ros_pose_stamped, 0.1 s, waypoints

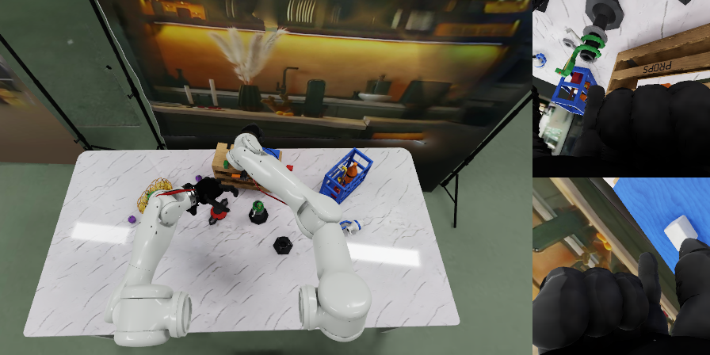R 633 -30 235, 0 1 -100, -98 21 1, 28, tips -2 -126 193, 2 -176 194, 10 -130 121, 20 -128 110, 29 -125 98. L 418 73 198, -37 -55 -75, 91 -36 -18, 58, tips -60 120 183, -55 199 185, -16 137 116, -2 136 108, 9 134 100. Camera -108 -41 1298, 50 -2 -87, -4 -100 0
right_pose: {position: {x: 0.6335, y: -0.0304, z: 0.2347}, orientation: {x: -0.628, y: 0.778, z: 0.006, w: 0.003}}
right_gripper: {position: 0.0284}
right_thumb: {thumb_x: -0.0020, thumb_y: -0.1259, thumb_z: 0.1926}
right_index: {index_x: 0.0022, index_y: -0.1755, index_z: 0.1940}
right_middle: {middle_x: 0.0101, middle_y: -0.1298, middle_z: 0.1211}
right_ring: {ring_x: 0.0201, ring_y: -0.1277, ring_z: 0.1104}
right_little: {little_x: 0.0288, little_y: -0.1250, little_z: 0.0979}
left_pose: {position: {x: 0.4181, y: 0.0727, z: 0.1981}, orientation: {x: 0.757, y: 0.551, z: -0.329, w: 0.120}}
left_gripper: {position: 0.0584}
left_thumb: {thumb_x: -0.0596, thumb_y: 0.1201, thumb_z: 0.1834}
left_index: {index_x: -0.0546, index_y: 0.1993, index_z: 0.1852}
left_middle: {middle_x: -0.0161, middle_y: 0.1365, middle_z: 0.1162}
left_ring: {ring_x: -0.0019, ring_y: 0.1362, ring_z: 0.1080}
left_little: {little_x: 0.0095, little_y: 0.1339, little_z: 0.1001}

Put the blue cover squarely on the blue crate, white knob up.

right_pose: {position: {x: 0.6339, y: -0.0305, z: 0.2329}, orientation: {x: -0.628, y: 0.778, z: 0.003, w: 0.002}}
right_gripper: {position: 0.0319}
right_thumb: {thumb_x: -0.0010, thumb_y: -0.1269, thumb_z: 0.1922}
right_index: {index_x: 0.0029, index_y: -0.1746, index_z: 0.1936}
left_pose: {position: {x: 0.4181, y: 0.0727, z: 0.1981}, orientation: {x: 0.756, y: 0.554, z: -0.326, w: 0.122}}
left_gripper: {position: 0.0613}
left_thumb: {thumb_x: -0.0592, thumb_y: 0.1202, thumb_z: 0.1835}
left_index: {index_x: -0.0543, index_y: 0.1991, index_z: 0.1852}
